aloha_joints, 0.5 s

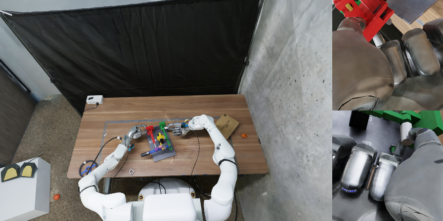R joints 5 -29 -62 -50 105 -62 -11, 629 -20 107, 8 99 -7, 10 6 99, 12, tips -37 -153 228, -37 -174 230, -13 -144 130, 6 -146 130, 25 -150 123. L joints 18 54 78 -75 -44 -30 11, 618 142 113, 21 -94 -25, 94 27 -20, 16, tips -34 149 233, -34 173 233, -12 143 138, 9 144 134, 28 149 125. Camera -86 2 1391, 56 -1 -83, -4 -100 -2
[0.314, 0.935, 1.353, -1.314, -0.768, -0.516, 0.196, 0.17, -0.034, 0.149, 0.233, -0.034, 0.173, 0.233, -0.012, 0.143, 0.138, 0.009, 0.144, 0.134, 0.028, 0.149, 0.125, 0.082, -0.503, -1.087, -0.875, 1.829, -1.084, -0.190, 0.13, -0.037, -0.153, 0.228, -0.037, -0.174, 0.230, -0.013, -0.144, 0.130, 0.006, -0.146, 0.130, 0.025, -0.150, 0.123]

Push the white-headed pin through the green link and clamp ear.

[0.314, 0.935, 1.353, -1.314, -0.768, -0.516, 0.196, 0.00, -0.034, 0.149, 0.233, -0.034, 0.173, 0.233, -0.012, 0.143, 0.138, 0.009, 0.144, 0.134, 0.028, 0.149, 0.125, 0.070, -0.497, -1.075, -0.897, 1.853, -1.078, -0.228, 0.00, -0.038, -0.153, 0.229, -0.037, -0.174, 0.230, -0.013, -0.144, 0.130, 0.006, -0.146, 0.130, 0.025, -0.150, 0.123]
